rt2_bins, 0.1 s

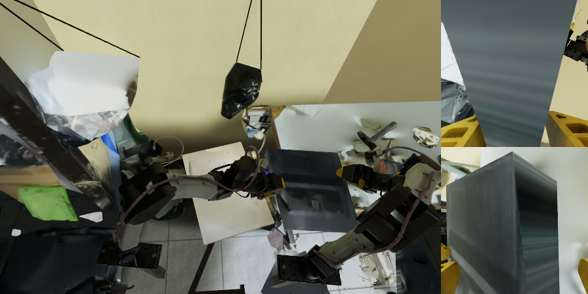R 277 -412 176, 42 68 -59, 16 -70 -70, 94. L 228 -188 138, 8 -93 -35, 5 -35 94, 44. Camera -130 4 916, 55 2 -83, 8 -100 2

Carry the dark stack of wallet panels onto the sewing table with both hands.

0 129 128 133 123 125 127 0 128 128 127 128 128 128 92
